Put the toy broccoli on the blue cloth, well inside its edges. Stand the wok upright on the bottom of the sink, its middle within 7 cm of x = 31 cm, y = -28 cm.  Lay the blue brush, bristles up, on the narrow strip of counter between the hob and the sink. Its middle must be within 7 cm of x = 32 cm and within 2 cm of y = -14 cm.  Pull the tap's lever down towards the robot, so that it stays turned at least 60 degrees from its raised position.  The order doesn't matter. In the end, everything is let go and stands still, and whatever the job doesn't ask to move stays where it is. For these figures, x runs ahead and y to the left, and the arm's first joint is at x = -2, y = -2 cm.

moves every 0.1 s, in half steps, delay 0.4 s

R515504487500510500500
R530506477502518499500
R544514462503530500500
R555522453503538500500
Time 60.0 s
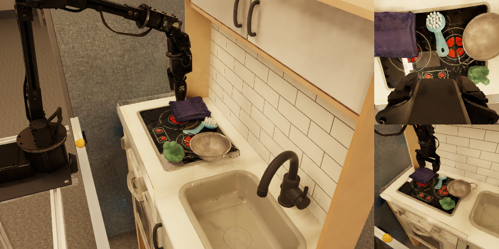C534 R493602434503600500474501597056

R552520459502534499500
R542516467500528500500
R550520463502534499500
R560526454502542499500
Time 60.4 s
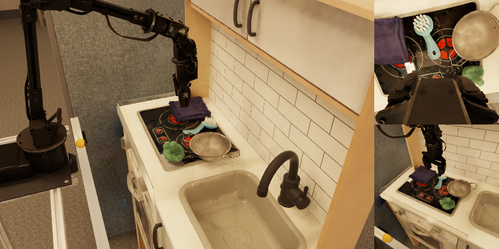C534 R497605428501600499485501599056

R567532443503546500500
R570532440501548502500
R557526449500540500500
R543520461500528500500
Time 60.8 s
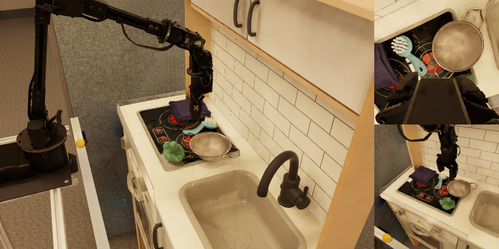C534 R506609421500600499507501600056

R543520464500530500500
R550524460500534500500
R541526465500522500500
R531526471500512500500
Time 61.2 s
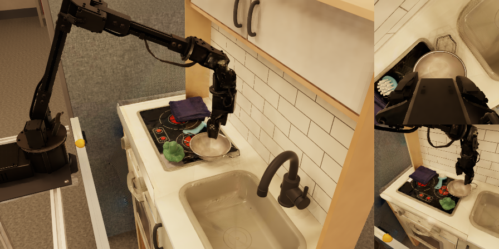C534 R518615410499600500535500594056

R517514486
R510504497
R506498500
R505496503
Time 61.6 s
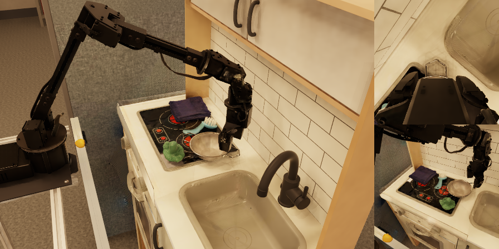C534 R524619405499600500548501588056

R508496503
R505496503
R504496502
hold
hold
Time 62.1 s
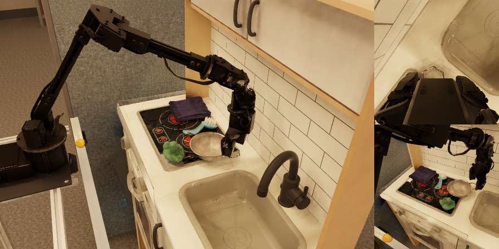C534 R525620403499600500549501587056

hold
hold
R500518500
R500536500
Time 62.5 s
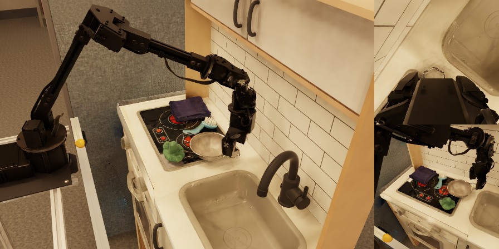C534 R525620403499600500550501587056

R500540500
R497538500
R496524501
R496512501
R496506501
R494504500
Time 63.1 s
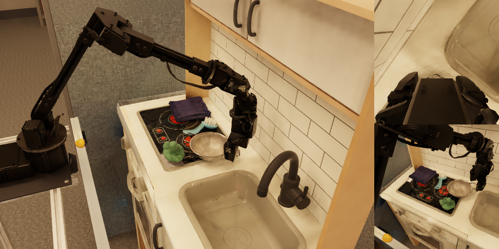C534 R527625403501600500550499587056

R496504501
R496506498
R496506501
hold
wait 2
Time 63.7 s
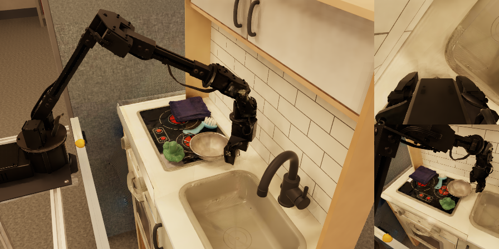C534 R527626403501600500550500587056

hold
R499500498500500500460
R500500500500500500460
R500500500500500500460
R500498500500498500466
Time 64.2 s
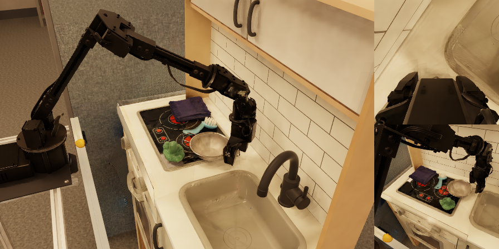C534 R527626403501600500550500587056

R500500500500500500466
R500500500500500500466
R499482498
R499464496
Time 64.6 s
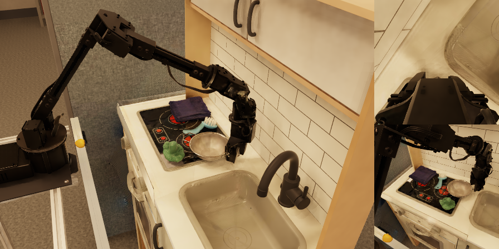C534 R527626403500600500550500587035

R498456491500484500490
R501452489500468497490
R502458490500470497490
R502468490500478497490
R503480492500490497490
R506486495
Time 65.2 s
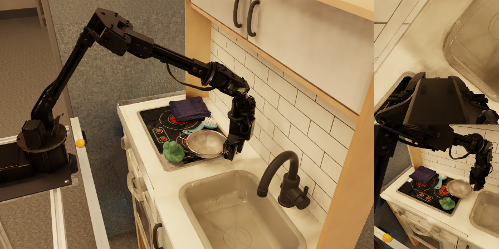C534 R525624403497600500543501590035

R505490496
R503488497
R503490497
R503490497
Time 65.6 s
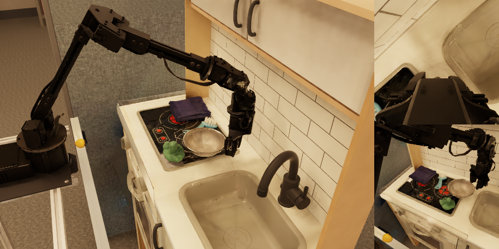C534 R524620402497600500532501595035

R504492499
R503494497
hold
hold
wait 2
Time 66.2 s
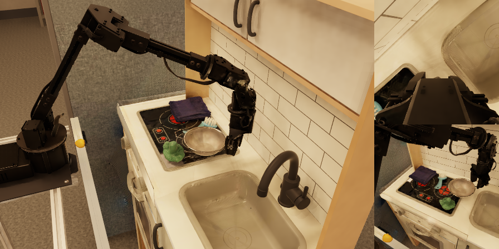C534 R525619402498600500532501595035

R499492496500486500490
R497484490500474500490
R496478480500466500490
R494478471500460500490
R493480470499462498490
R491484468499464498490
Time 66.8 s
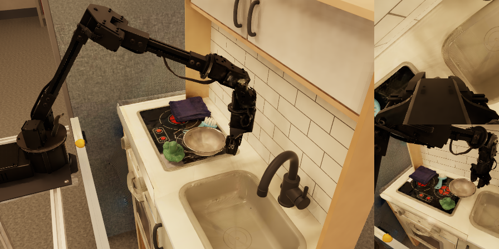C534 R525618401498600500525500597035

R486488459500454500490
R483490452500444500490
R481494453500454503490
R483496459500464503490
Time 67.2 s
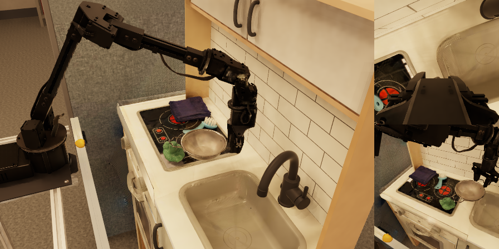C534 R524613396500600500492500600035

R485504470500470503490
R486508475500474503490
R486524475500462500490
R486538475500450500490
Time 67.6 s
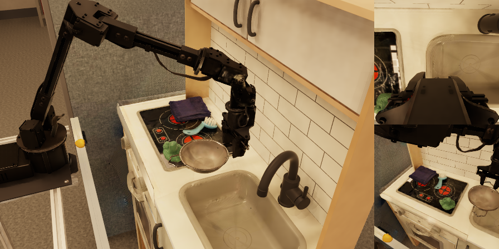C534 R522611388500600501456500590035

R486552478500442503490
R489560481500436503490
R490568485500434503490
R488572489500434506490
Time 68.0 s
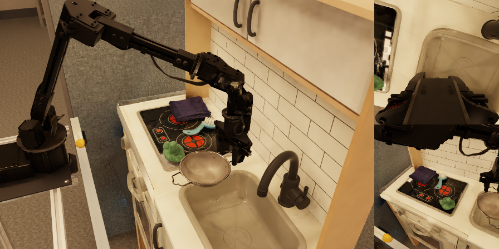C534 R520613383500600501431500573035

R488570492500432506490
R490570495501432504490
R490568495501436504490
R490566495500440503490
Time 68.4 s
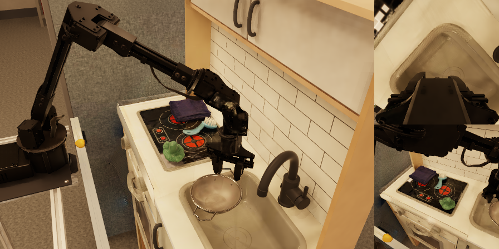C534 R519621381502600500407502537035

R490562495500460503490
R489558496501480504490
R490548498501492504490
R490542498
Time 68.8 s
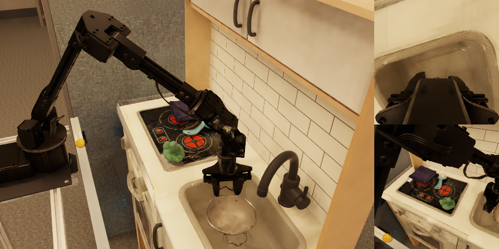C534 R519634379502600500402502481035

R493528501
R493514501
R494508500
R494508500
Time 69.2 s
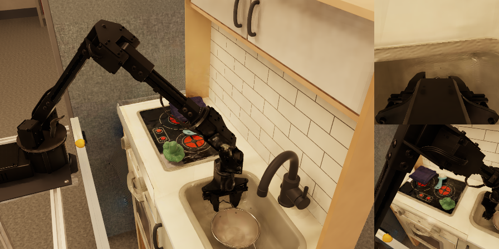C534 R518642379501600501404501473035

R496506501
R496506501
R496506501
R497504500
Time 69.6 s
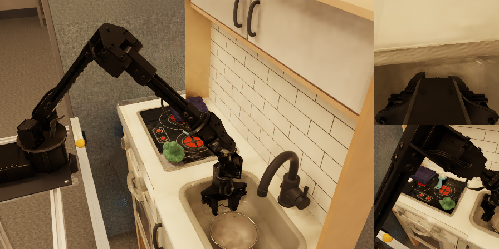C534 R518644378500600501404500473035

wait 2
R500500500500500500522
R500500500500500500522
R498500501500500500519
R500498500
R497478503
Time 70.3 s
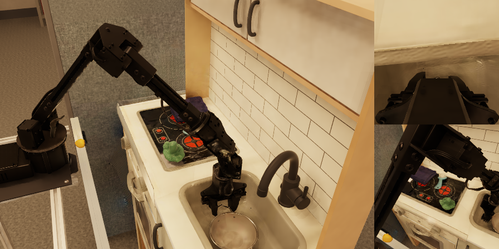C534 R518644378500600501404500473035

R495456507
R479424515500510500500
R471396525499524498500
R465406530499528498500
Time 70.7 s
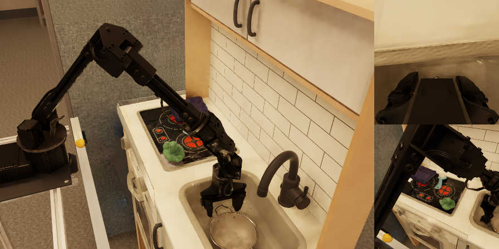C534 R517644378499600501404500473055

R465424533499526496500
R463446534499522498500
R463458531499518498500
R454454545499524498500
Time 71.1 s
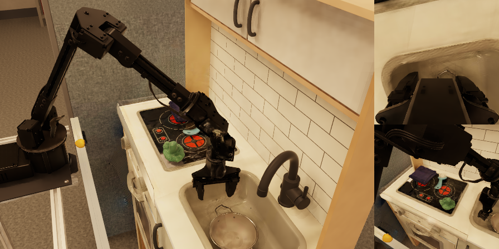C534 R512628381499600501401499487055

R438450560500534500500
R448456560499526498500
R460468555499518498500
R463480552499518498500
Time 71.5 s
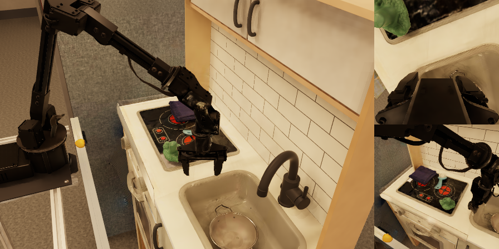C534 R505621386499600501400499503055

R462486554499520498500
R469496544500512500500
R479506534500504500500
R489506518
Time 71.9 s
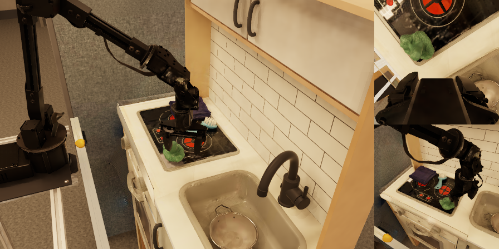C534 R495614397499600501403499526055

R495502510
R498500504
hold
hold
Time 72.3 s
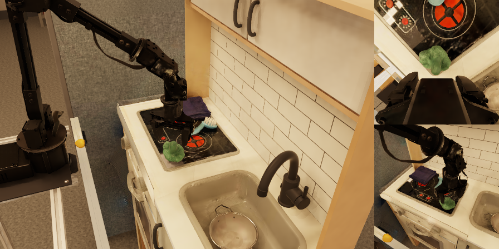C534 R490614403498600501405498532055

hold
hold
hold
hold
hold
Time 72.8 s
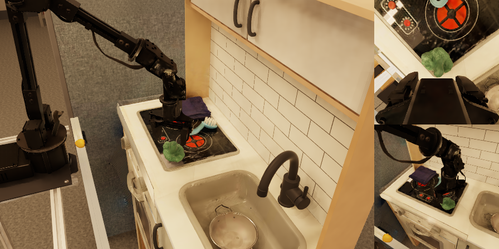C534 R490615404498600501405498532055

R502518496
R502536490
R501540492
R496538495
R496524495
R497510497
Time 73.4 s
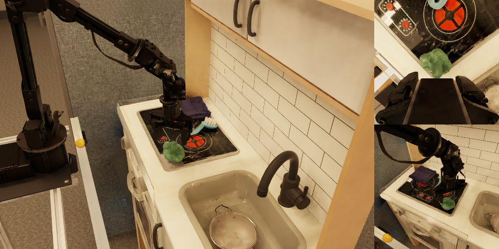C534 R491615404501600501405501532055

R500504497
R500504497
R499504496
R500504497
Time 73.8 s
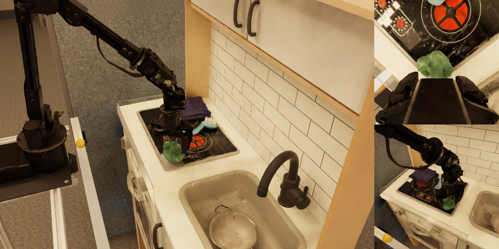C534 R490621404501600501405500532055

hold
hold
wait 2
R500500500500500500460
R500500500500500500460
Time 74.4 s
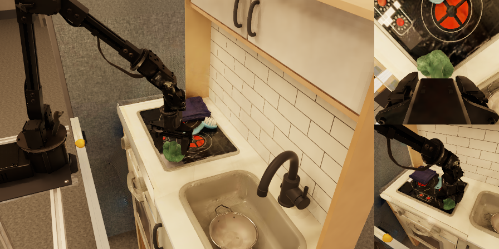C534 R490621403500600501405500532055

R500500500500500500460
R500500500500500500478
R500500500500500500484
R500500500500500500484
R499500498500500500484
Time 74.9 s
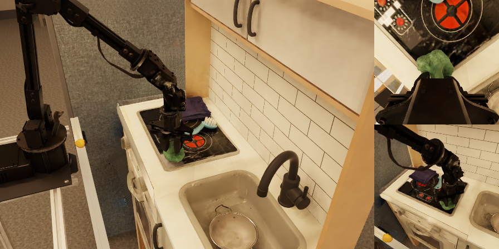C534 R490621403500600501405500532017

R500488500
R501476502
R504468517
R503468531
R509472535
R509480535
R505488522
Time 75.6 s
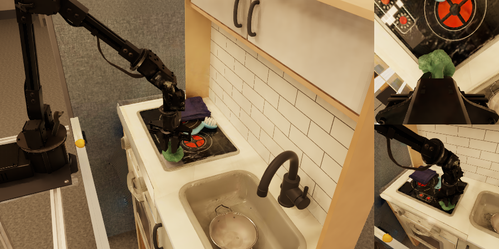C534 R489621403497600501405497532016

R505490512
R502492506
R504494505
R501494504
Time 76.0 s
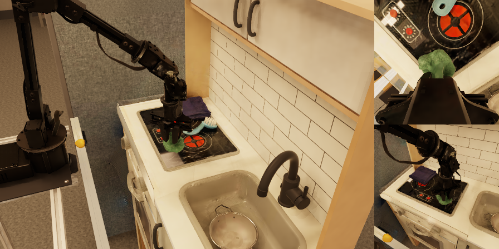C534 R490617408497600501405497532016

R501494504
R500496503
R501496502
hold
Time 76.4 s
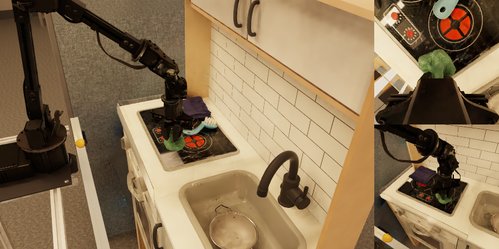C534 R490617409497600501405497532016

hold
hold
hold
R504496523
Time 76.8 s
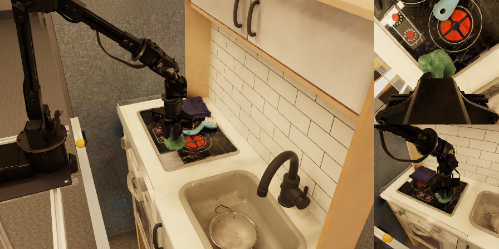C534 R490616409498600501405497532016

R508492543
R508492556
R506498553
R508500572
R512500592
R515502613
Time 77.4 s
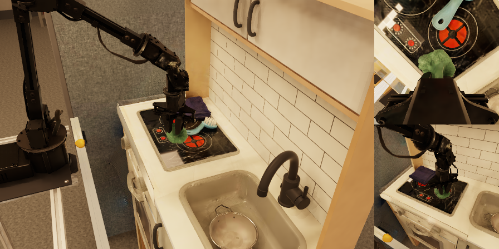C534 R492613415500600501406499534016

R514508622498494501490
R511512599497494503490
R504514573497492503490
R506516566
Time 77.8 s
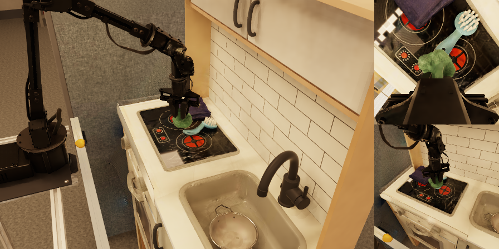C534 R495612431500600502406499535016

R511518572
R511524569
R507532560
R501538536
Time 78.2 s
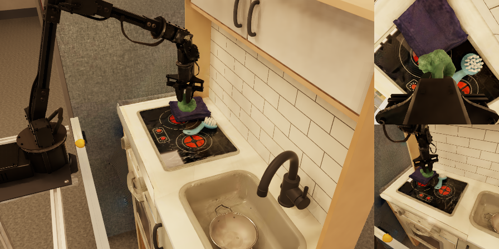C534 R498613447499600502406499534016

R499538514
R498524501
R502512499
R502506499
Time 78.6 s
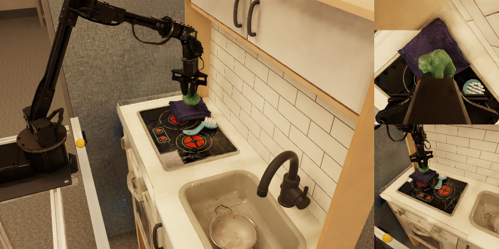C534 R500616458499600502406498533016

R500508500
R500508500
R502506499
R500504497
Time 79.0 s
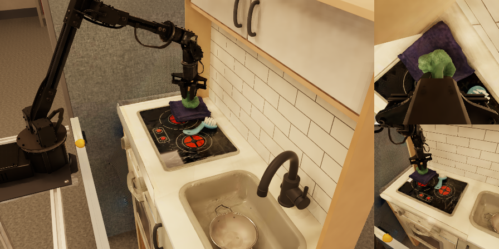C534 R500619459498600501405498533016

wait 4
R500502500500500500540
R500500500500500500540
R499500498500500500533
R498498501500500500512
R500480497500504500500
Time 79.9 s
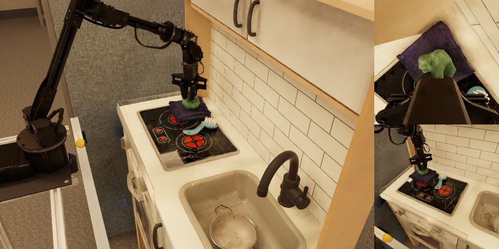C534 R500619459499600501405498532023

R502464493500508500500
R506462476500522500500
R512466461502534499500
R513476457502532499500
